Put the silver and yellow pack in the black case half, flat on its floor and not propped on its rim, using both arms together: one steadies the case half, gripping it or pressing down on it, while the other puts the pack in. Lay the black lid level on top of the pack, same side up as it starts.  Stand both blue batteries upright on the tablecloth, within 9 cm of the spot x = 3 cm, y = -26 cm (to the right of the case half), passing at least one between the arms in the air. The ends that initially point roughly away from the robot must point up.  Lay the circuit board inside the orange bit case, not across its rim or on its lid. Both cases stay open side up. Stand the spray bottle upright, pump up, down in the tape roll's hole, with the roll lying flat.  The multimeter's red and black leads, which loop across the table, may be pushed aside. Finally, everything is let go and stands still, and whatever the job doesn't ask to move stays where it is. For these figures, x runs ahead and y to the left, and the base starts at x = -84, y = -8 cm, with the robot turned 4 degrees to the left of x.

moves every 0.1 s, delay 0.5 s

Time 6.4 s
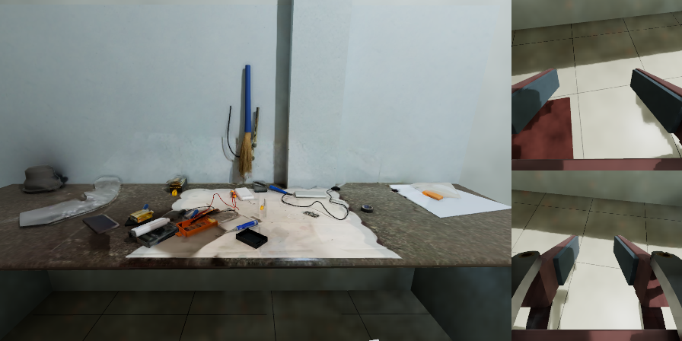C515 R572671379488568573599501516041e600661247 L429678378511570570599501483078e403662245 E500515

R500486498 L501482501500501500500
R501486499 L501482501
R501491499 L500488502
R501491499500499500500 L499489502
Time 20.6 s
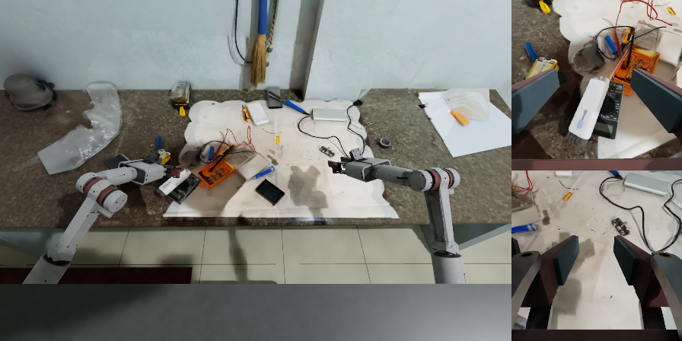C556 R567669374476571567594500533041e606651244 L428670372524571566594500466078e375648246 E500556

B519505500
B519505500
B519505500
B519506500
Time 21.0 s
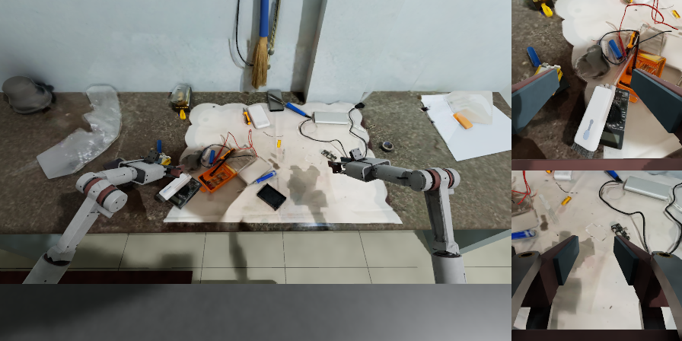C557 R567670374476571567594500534041e607652244 L428671372524571566594500466078e376649245 E500556

B519506500
B519506500
B519505500
B519505500
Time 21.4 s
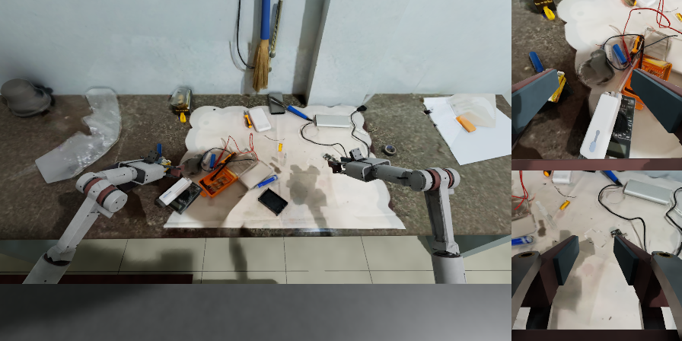C556 R567671371477571567594500533041e605652241 L428672370524571566594500465078e374649244 E500556

B519505500
B519505500
B519505500
B519505500
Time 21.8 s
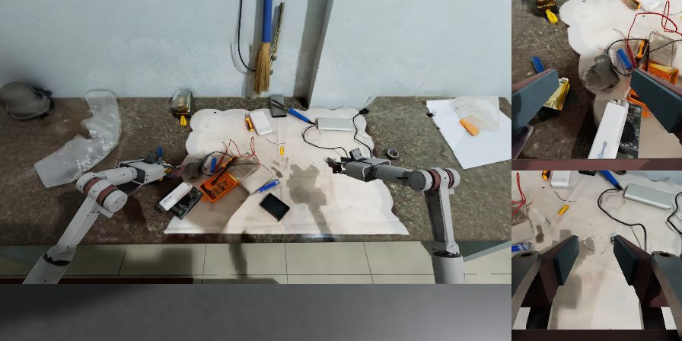C557 R570669373476571567594500533041e610650243 L431670372524571566594500466078e379647245 E500556

B519506500
B519506500
B519506500
B519505500
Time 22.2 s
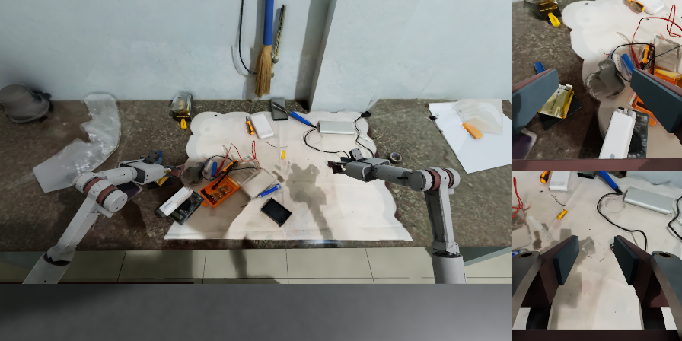C557 R564670368477571567595500532041e602651238 L425671368525571566594500465078e371648242 E500556

B519505500
B519505500
B519505500
B519505500
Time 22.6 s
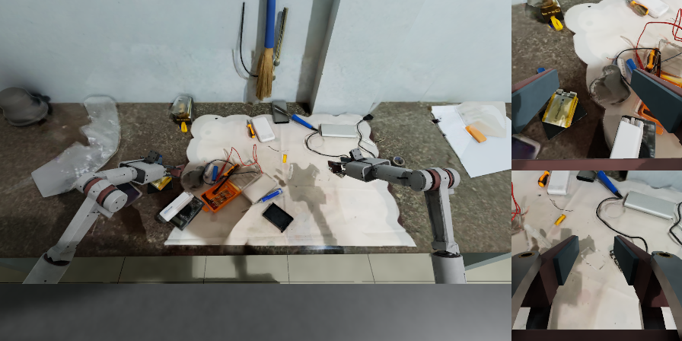C556 R564667371477571567594500533041e604648242 L426668371524571566594500466078e373645244 E500556

B519505500
B519506500
B519506500
B519506500
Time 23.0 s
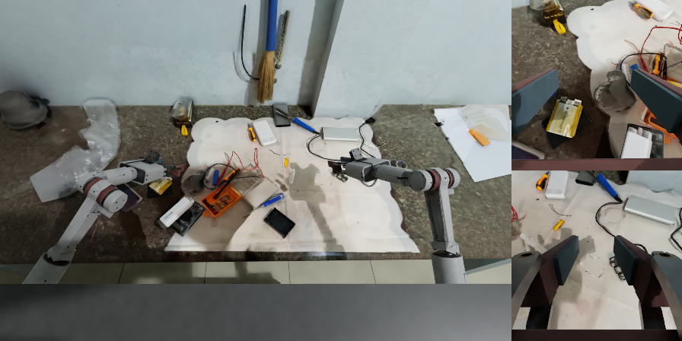C556 R569668375476571567594500534041e609649246 L430669374524571566594500466078e378647247 E500556

B519505500
B519505500
B514504500
B509503500
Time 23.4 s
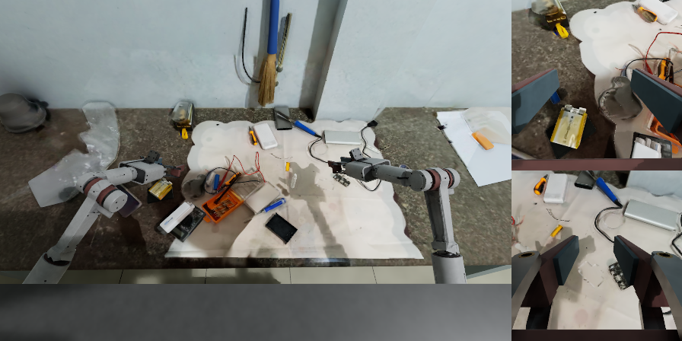C556 R566667377476571566594500534041e606649247 L427668374523571566594500466078e375646248 E500556

B505502500
hold
hold
hold
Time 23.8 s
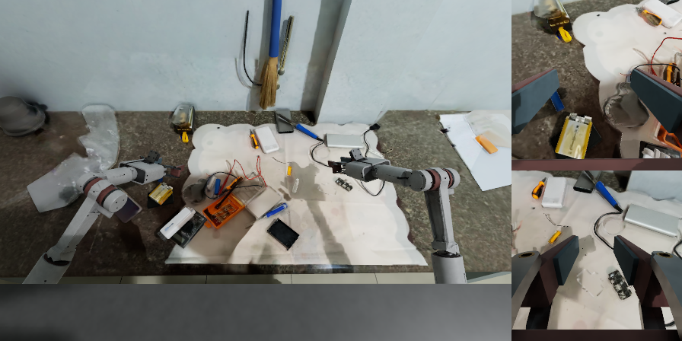C556 R568671378476571567594500534041e608653248 L429672376524571566594500466078e377650249 E500556

hold
R491498498500497500500e506498503
R469498490499492500500e517496511
R449502478496487498500e528492520
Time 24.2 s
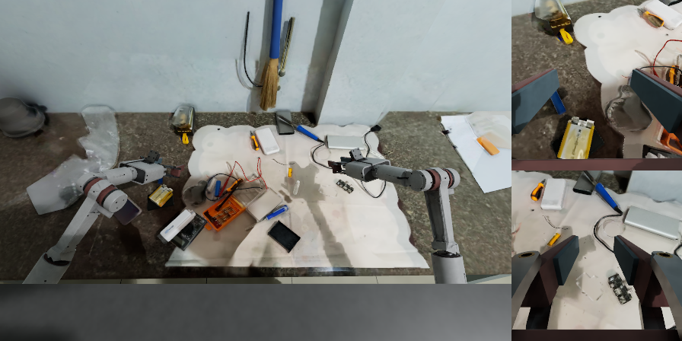C556 R568671377476571567594500534041e610652248 L430672375524571566594500466078e377650249 E500556

R445512464493484496500e535489526
R456521457492485494500e537486524
R474526458492488493500e532486520
R490519472495493495500e521490512
R498507490498498498500e509496504
hold
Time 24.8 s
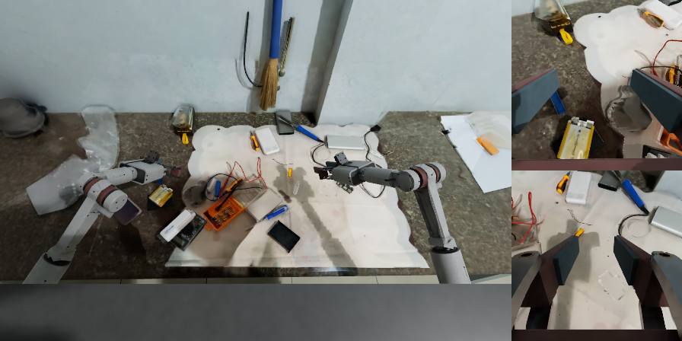C556 R549673367467575557587501549041e618650254 L430672375524571566594500466078e377650249 E500556

hold
hold
hold
R497507506e494502500
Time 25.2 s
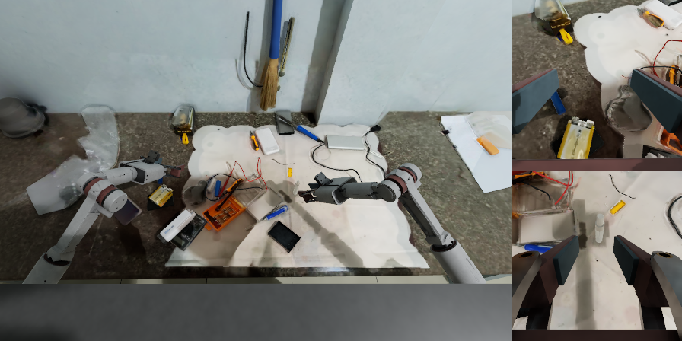C556 R541681354466582546580500559041e627646260 L430672375524571566594500466078e377650249 E500556

R490523520e481506501
R485536527e472508502
R487530519e477506501
R494513506e490502500
R498502500
hold
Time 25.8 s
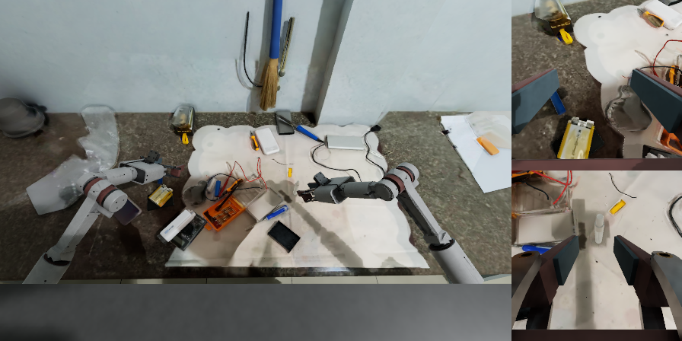C556 R540685359466582547581500559041e625647261 L430672375524571566594500466078e377650249 E500556

hold
hold
R500500500500500500495
R500500500500500500495
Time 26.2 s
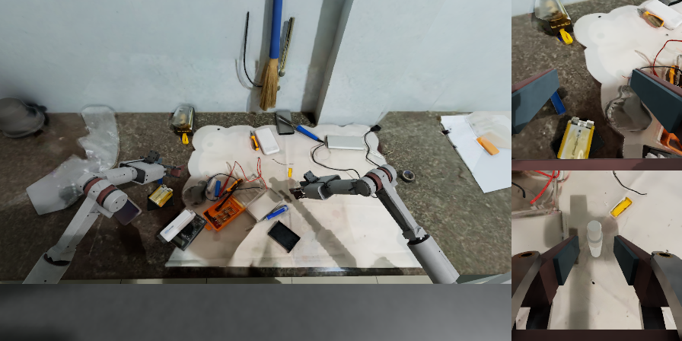C556 R536693364466582546581501559041e618649261 L430672375524571566594500466078e377650249 E500556

R500500500500500500490
R500500500500500500490
R500499500500500500490
R500499500500500500490
R500500500500500500490
R500500500500500500490
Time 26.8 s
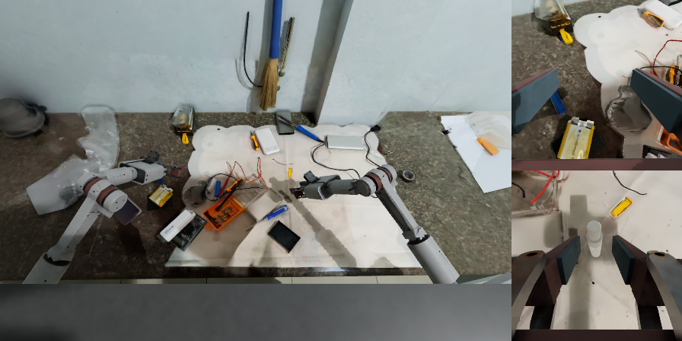C556 R536693364466582546581501559035e618649261 L430672375524571566594500466078e377650249 E500556

R500499500500500500491
R500499500500500500492
R500500500500500500494
R500500500500500500495
